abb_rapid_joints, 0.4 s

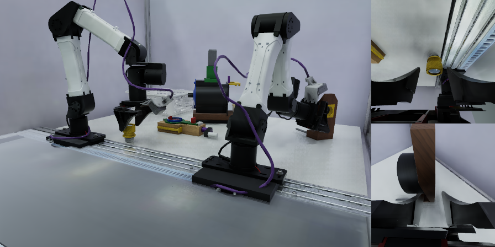R joints -6 115 43 54 36 11, 447 -442 49, 70 -67 -25, -69 -73 1, 51. L joints -71 83 49 -56 0 18, 77 126 62, 1 -2 -100, -100 -3 -1, 78. Camera -598 -497 284, 83 50 -23, 51 -86 0
T_ROB_R: MoveAbsJ [-6.1,115.0,43.0,53.5,35.9,10.9], vmax, fine, tool0;
T_ROB_R: g_MoveTo 50.6;
T_ROB_L: MoveAbsJ [-70.6,82.6,49.3,-55.6,-0.3,18.2], vmax, fine, tool0;
T_ROB_L: g_MoveTo 77.7;

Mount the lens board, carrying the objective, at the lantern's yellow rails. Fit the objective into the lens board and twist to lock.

T_ROB_R: MoveAbsJ [-6.2,115.2,43.1,53.8,34.6,10.8], vmax, fine, tool0;
T_ROB_R: g_MoveTo 50.4;
T_ROB_L: MoveAbsJ [-70.7,82.6,48.3,-55.0,-0.1,18.4], vmax, fine, tool0;
T_ROB_L: g_MoveTo 78.1;
